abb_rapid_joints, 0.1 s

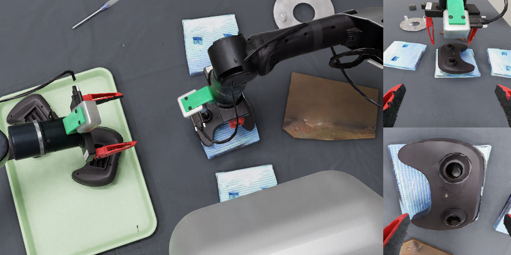R joints 26 161 -74 -17 -90 -5, 399 -77 85, 1 0 -100, 100 5 1, 89. L joints -17 128 -77 -55 34 87, 408 126 153, 0 -93 -36, -100 0 1, 87. Camera 174 68 1002, 21 -7 -98, -31 -95 0
T_ROB_R: MoveAbsJ [25.8,160.7,-73.5,-17.2,-89.5,-4.6], vmax, fine, tool0;
T_ROB_R: g_MoveTo 88.9;
T_ROB_L: MoveAbsJ [-17.1,128.4,-76.5,-55.2,34.1,86.8], vmax, fine, tool0;
T_ROB_L: g_MoveTo 87.2;

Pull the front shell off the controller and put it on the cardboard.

T_ROB_R: MoveAbsJ [22.8,161.7,-76.6,-19.8,-88.5,-6.9], vmax, fine, tool0;
T_ROB_R: g_MoveTo 87.9;
T_ROB_L: g_MoveTo 88.1;
